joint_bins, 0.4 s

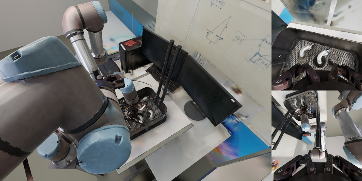R joints 56 -92 60 -2 -57 -159, 313 -197 590, -27 85 -46, -95 -30 0, 55. L joints 32 -71 112 -145 -81 -192, 460 -86 76, 25 -11 -96, -69 -72 -10, 70. Camera 438 -502 941, -1 58 -81, 100 2 0

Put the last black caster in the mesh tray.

128 128 128 128 128 128 159 137 88 139 156 126 137 232
